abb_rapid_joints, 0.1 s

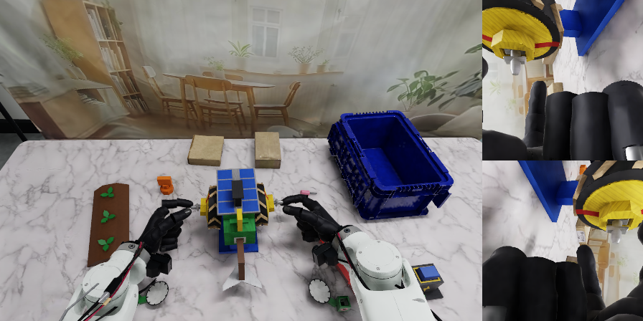R joints -90 -83 92 -79 -8 3 27, 491 -121 97, 26 94 22, -73 4 69, 54, tips -32 -121 203, -18 -188 200, -30 -137 94, -13 -136 82, 2 -128 80. L joints 97 -87 -90 -84 5 3 -14, 482 110 102, 35 -89 28, 75 9 -65, 54, tips -49 132 191, -36 192 188, -29 139 86, -18 136 76, 1 130 70. Camera 86 -10 715, 68 0 -73, -1 -100 0
T_ROB_R: MoveAbsJ [-90.0,-82.9,91.6,-78.7,-8.5,3.4,27.3], vmax, fine, tool0;
T_ROB_R: g_MoveTo 54.4;
T_ROB_R: Set_thumb [-31.8,-120.6,202.7];
T_ROB_R: Set_index [-18.3,-188.1,199.8];
T_ROB_R: Set_middle [-29.6,-137.4,94.4];
T_ROB_R: Set_ring [-13.3,-136.4,82.4];
T_ROB_R: Set_little [1.9,-128.5,80.0];
T_ROB_L: MoveAbsJ [97.0,-87.3,-90.3,-83.8,4.6,2.9,-13.9], vmax, fine, tool0;
T_ROB_L: g_MoveTo 54.4;
T_ROB_L: Set_thumb [-48.7,132.5,191.3];
T_ROB_L: Set_index [-36.0,192.5,187.9];
T_ROB_L: Set_middle [-29.0,139.0,85.6];
T_ROB_L: Set_ring [-17.9,135.9,75.7];
T_ROB_L: Set_little [0.9,130.2,69.6];

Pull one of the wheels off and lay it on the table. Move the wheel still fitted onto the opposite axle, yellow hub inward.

T_ROB_R: MoveAbsJ [-88.9,-84.9,93.0,-76.0,-4.9,4.1,28.5], vmax, fine, tool0;
T_ROB_R: g_MoveTo 57.9;
T_ROB_R: Set_thumb [-31.1,-121.2,202.6];
T_ROB_R: Set_index [-18.3,-188.0,199.7];
T_ROB_L: MoveAbsJ [97.2,-89.2,-91.1,-83.5,2.1,5.3,-14.3], vmax, fine, tool0;
T_ROB_L: g_MoveTo 57.9;
T_ROB_L: Set_thumb [-48.3,132.9,191.2];
T_ROB_L: Set_index [-35.6,192.0,187.8];
